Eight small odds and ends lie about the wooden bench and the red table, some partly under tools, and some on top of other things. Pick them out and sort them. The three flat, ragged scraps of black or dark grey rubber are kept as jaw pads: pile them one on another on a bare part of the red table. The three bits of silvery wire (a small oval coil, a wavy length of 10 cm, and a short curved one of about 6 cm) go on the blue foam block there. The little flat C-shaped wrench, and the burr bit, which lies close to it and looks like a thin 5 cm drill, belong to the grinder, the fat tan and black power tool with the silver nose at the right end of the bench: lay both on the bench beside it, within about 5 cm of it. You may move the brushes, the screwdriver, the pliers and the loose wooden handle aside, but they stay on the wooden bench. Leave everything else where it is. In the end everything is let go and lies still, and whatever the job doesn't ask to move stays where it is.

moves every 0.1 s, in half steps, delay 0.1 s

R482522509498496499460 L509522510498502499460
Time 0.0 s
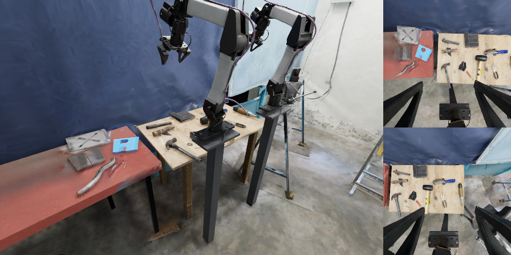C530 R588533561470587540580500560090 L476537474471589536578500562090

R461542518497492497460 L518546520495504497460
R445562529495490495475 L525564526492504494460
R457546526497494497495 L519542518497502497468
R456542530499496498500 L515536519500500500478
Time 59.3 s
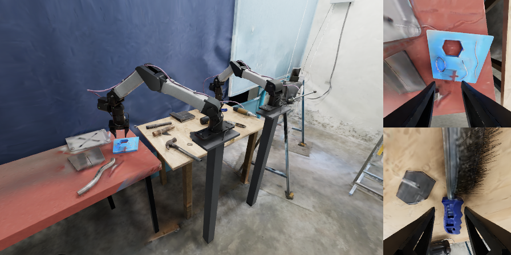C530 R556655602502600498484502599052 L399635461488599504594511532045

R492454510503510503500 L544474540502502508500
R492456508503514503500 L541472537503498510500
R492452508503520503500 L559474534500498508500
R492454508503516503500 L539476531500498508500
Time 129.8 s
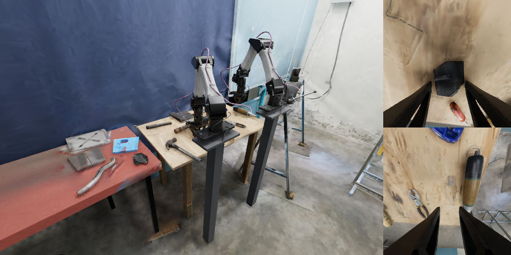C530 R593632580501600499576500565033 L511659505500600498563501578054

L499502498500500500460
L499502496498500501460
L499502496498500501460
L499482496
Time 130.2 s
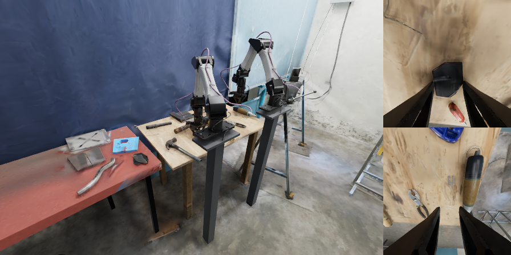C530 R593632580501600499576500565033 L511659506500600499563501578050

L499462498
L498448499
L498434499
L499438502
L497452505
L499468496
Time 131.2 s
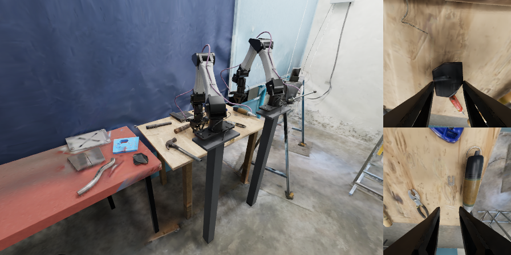C530 R593632580501600499576500565033 L511654505500600498563501578050

L499482502
L498492501
hold
L501502496
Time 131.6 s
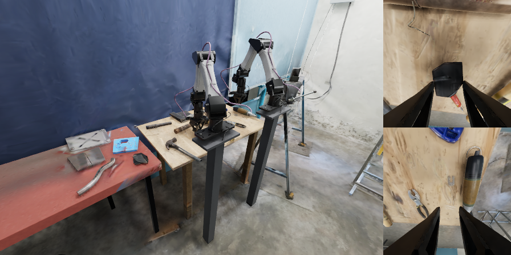C530 R593632580501600499576500565033 L511651506500600499563501578050

hold
hold
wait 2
L482468488502502499490
L466436474502504499490
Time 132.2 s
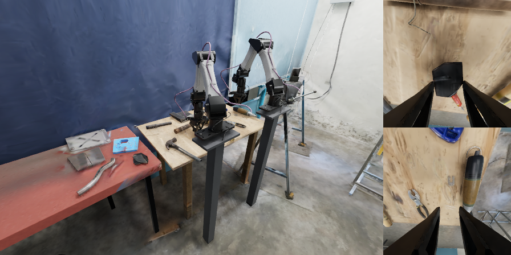C530 R593632580501600499576500565033 L511651505500600498563501578050

L444436459502506499490
L433454456502508499490
L434482445499510498490
L439498433495514497490
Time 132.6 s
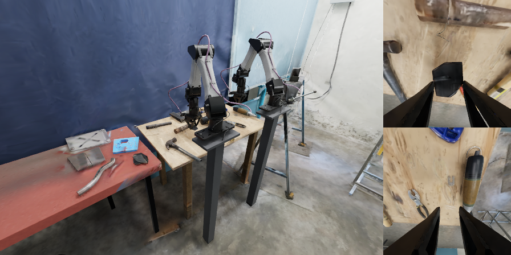C530 R593632580501600499576500565033 L503642501499600501562500579050

L438500438498516499490
L433496449502516499490
L430496454504516501490
L428496455507516502490
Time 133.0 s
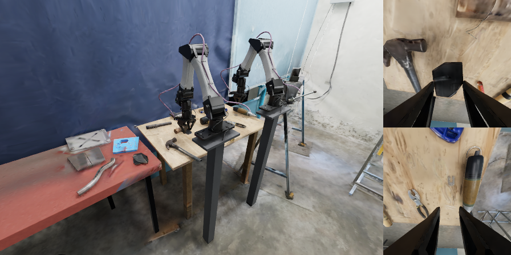C530 R593632580501600499576500565033 L492642487502600496563502577050

L428498455507516502490
L428498455507518502490
L427498457505518503490
L428498455505518503490
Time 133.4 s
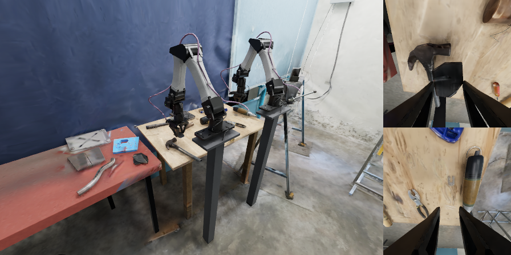C530 R593632580501600499576500565033 L480642477502600497565501576050

L426498455505518503490
L424498456505518503490
L422498456505518503490
L424500454502518501490
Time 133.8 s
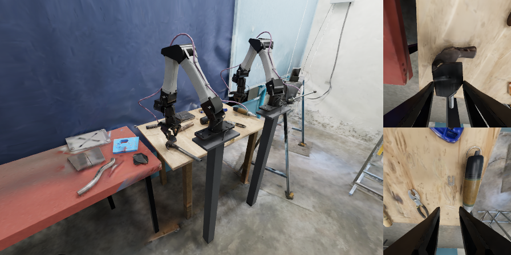C530 R593632580501600499576500565033 L469641468501600499567501574050

L429504450502518499490
L434508447499516498490
L440514443498516494490
L445516440498516492490
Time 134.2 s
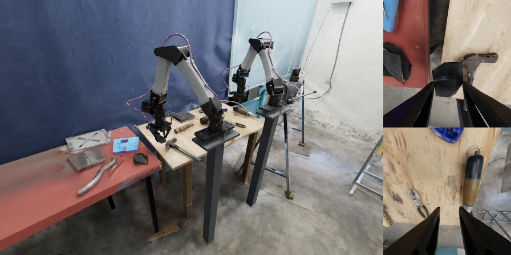C530 R593632580501600499576500565033 L456639460497600500569502572050

L443516440500516492490
L444516442500516494490
L444518444500516494490
L446518444500516494490
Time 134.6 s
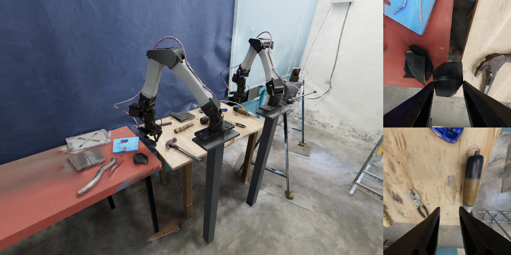C530 R593632580501600499576500565033 L444639450497600499571502570050

L448524445500516492490
L454528450500514492490
L465530460500514492490
L486528477502512491490
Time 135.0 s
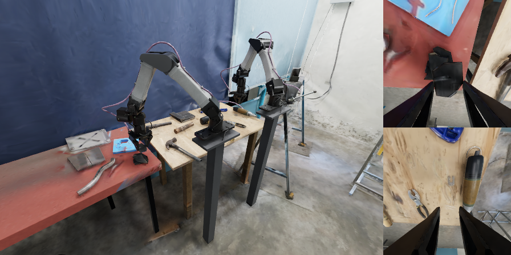C530 R593632580501600499576500565033 L433640440497600499574503567050

L496534486502510491490
L498542492502508493490
L494546493503506495490
L494544491503504495490
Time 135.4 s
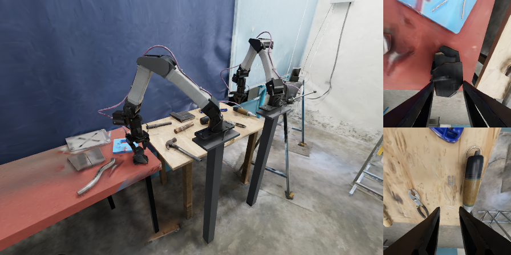C530 R593632580501600499576500565033 L431643437499600498576502565050

L490538494
L489536499
L494536502
L497538503
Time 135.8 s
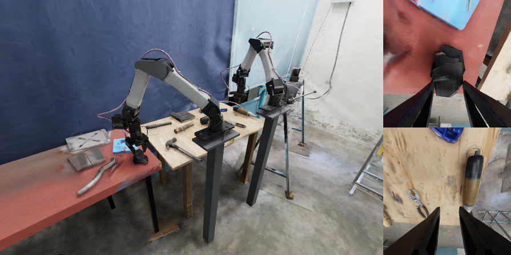C530 R593632580501600499576500565033 L431646436501600498576501564050

L497540503
L495534503
L493526504
L493522504
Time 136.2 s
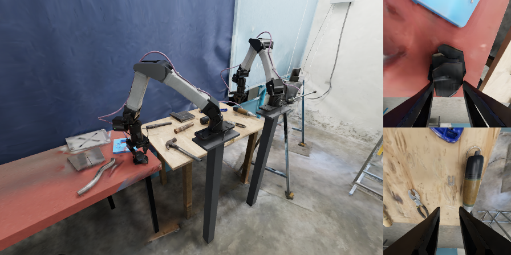C530 R593632580501600499576500565033 L431649436501600498577500564050

L493520504
L495520503
L495520503
L497518503
L499512502
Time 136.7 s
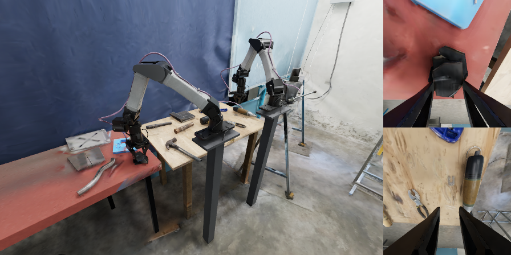C530 R593632580501600499576500565033 L431650436501600498577501564050

L499504502
hold
hold
hold
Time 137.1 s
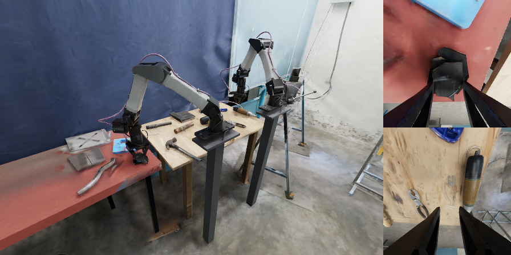C530 R593632580501600499576500565033 L430651436501600499577500564050

hold
hold
L500500500500500500514
L500500500500500500513
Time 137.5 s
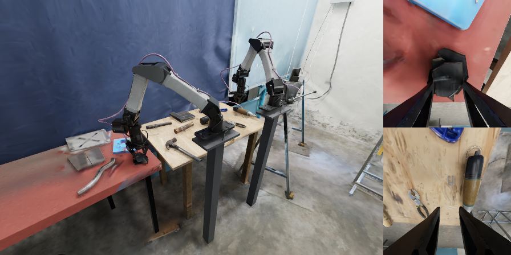C530 R593632580501600499576500565033 L430651437501600500577500564050

L502500499500500500512
hold
hold
hold
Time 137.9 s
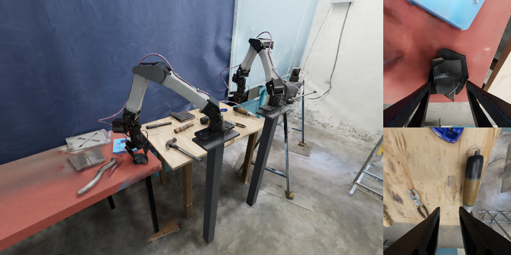C530 R593632580501600499576500565033 L430651437501600500577500564062

L502494499
L502488499
L502474499
L502462499
L502438499
L498414501
L496400501
L498402501
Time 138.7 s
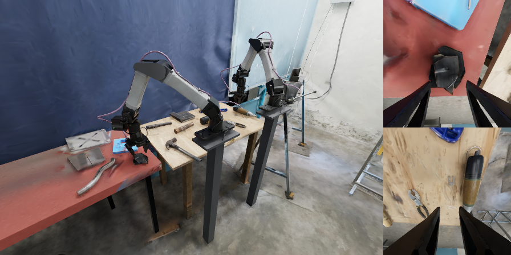C530 R593632580501600499576500565033 L430646437501600500577500564062

L506416498
L514430498
L514450498
L510464499
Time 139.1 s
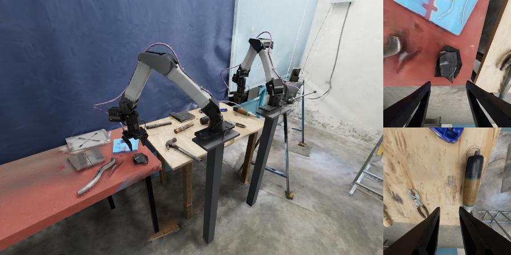C530 R593632580501600499576500565033 L429635437500600500577500564062

L506472498
L504476499
L500474500
L500478500
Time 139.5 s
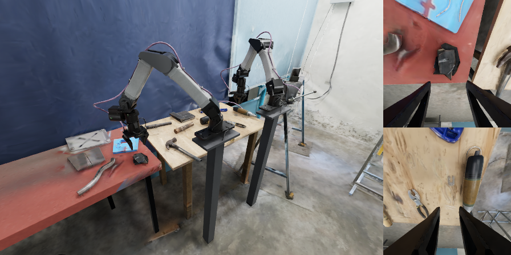C530 R593632580501600499576500565033 L431634437502600499577499564062

L500486500
L502496499
L504502499
L504504499
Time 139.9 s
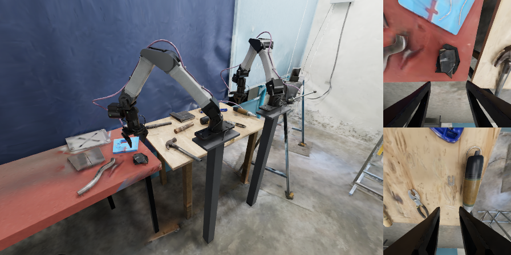C530 R593632580501600499576500565033 L430631437500600500577500564062

L502504499
hold
hold
hold
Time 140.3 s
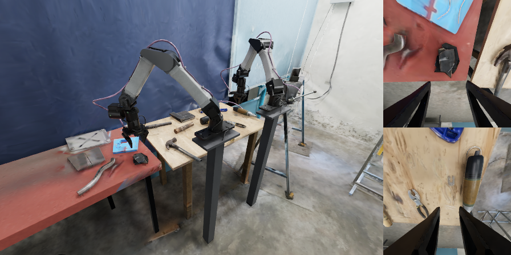C530 R593632580501600499576500565033 L430631436501600500577500564062

hold
hold
hold
hold
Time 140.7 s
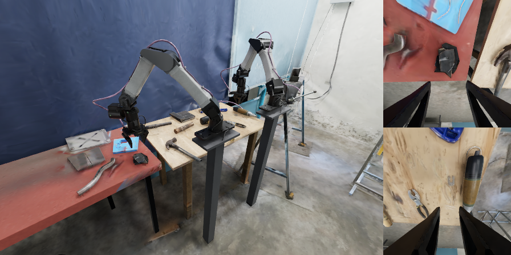C530 R593632580501600499576500565033 L430631436501600500577500564062

hold
hold
hold
hold
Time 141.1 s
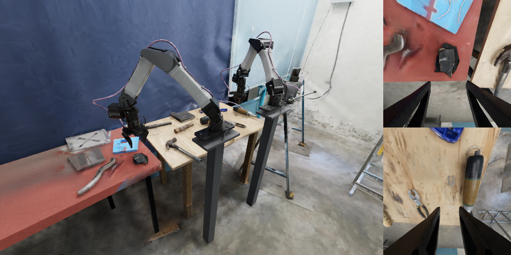C530 R593632580501600499576500565033 L430631436501600500577500564062

hold
hold
hold
hold
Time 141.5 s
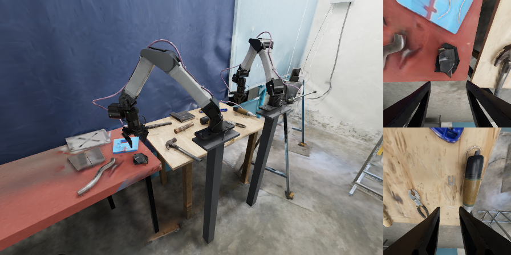C530 R593632580501600499576500565033 L430631436501600500577500564062

done
